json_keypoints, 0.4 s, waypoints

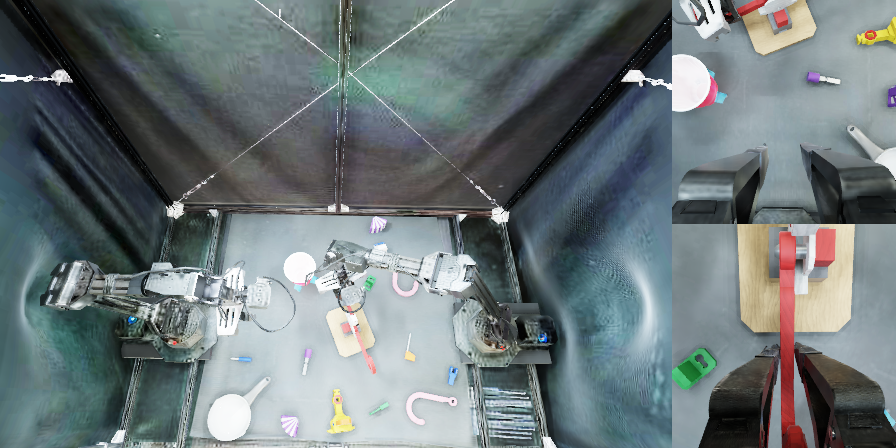R 93 -23 76, -37 -16 -92, -37 93 -1, 9. L -4 211 300, 0 -39 -92, -100 0 0, 23. Camera -219 16 1240, 44 -1 -90, 1 -100 1
{"right": {"points": [137.6, -3.9, 185.6, 98.9, -37.0, 75.9, 87.9, -9.7, 75.5]}, "left": {"points": [-4.2, 257.7, 410.4, -25.4, 210.8, 299.9, 17.5, 210.8, 300.0]}}

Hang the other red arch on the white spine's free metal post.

{"right": {"points": [134.2, 3.0, 186.4, 92.9, -24.8, 76.7, 85.4, -6.3, 76.6]}, "left": {"points": [-4.1, 257.8, 410.3, -25.4, 210.9, 299.8, 17.5, 211.0, 299.9]}}
